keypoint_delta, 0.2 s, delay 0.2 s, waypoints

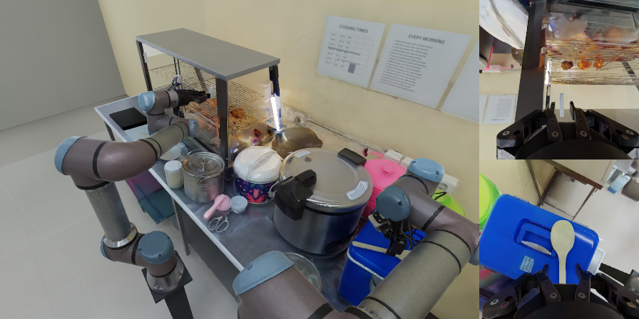R 482 731 464, 3 100 -6, -37 -5 -93, 63. L -165 528 1150, 70 21 69, -70 1 71, 36. Camera 1062, 0 63 78, 100 0 0

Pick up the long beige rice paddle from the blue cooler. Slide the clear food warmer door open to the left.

R500524497499501495503501503 L512508521517494488503495494
